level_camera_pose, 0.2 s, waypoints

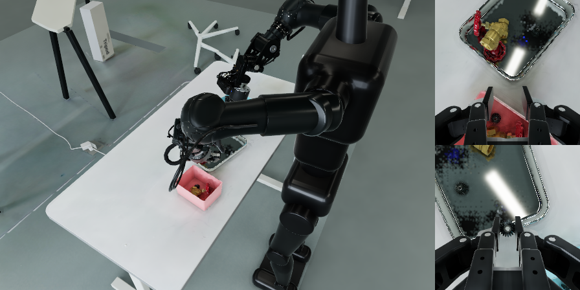R 32 871 1018, -28 95 -11, -40 -1 92, 20. L -68 855 786, 6 88 48, 100 -2 -9, 39. Camera 956, -1 70 71, 100 2 0
R508718505472595489460499592020 L483714446506588548600498491039

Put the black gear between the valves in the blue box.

R514714519480597491457499590000 L492715458499591542600499506040
